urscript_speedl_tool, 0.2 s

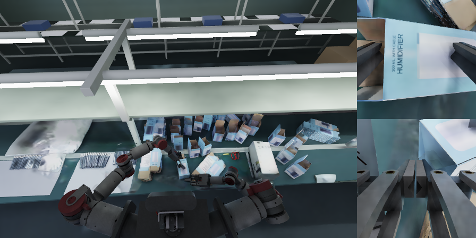R 49 1157 353, -75 63 20, 27 0 96, 2. L 27 1142 478, 53 83 -16, 16 -28 -95, 83. Camera 1210, -1 76 64, 100 1 0

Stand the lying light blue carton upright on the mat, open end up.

speedl(in_tool([-0.007, 0.012, -0.039, 0.38, 0.01, -0.30]), a=5) # right
rq_move(253) # right
speedl(in_tool([0.000, 0.000, 0.000, 0.00, 0.00, 0.00]), a=5) # left
rq_move(1) # left
